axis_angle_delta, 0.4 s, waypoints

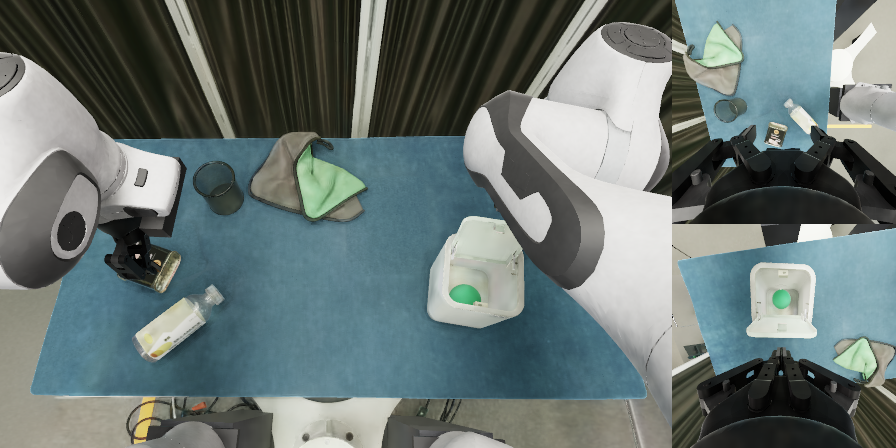R 433 -292 260, -2 1 -100, 13 99 1, 2. L 330 246 315, 1 -1 -100, -100 2 -1, 85. Camera 124 -21 869, 39 1 -92, 3 -100 0

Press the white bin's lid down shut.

right position: -5.6 0.9 -0.7; rotation: -0.41 -0.91 -0.05 0.7; gripper: 0.0
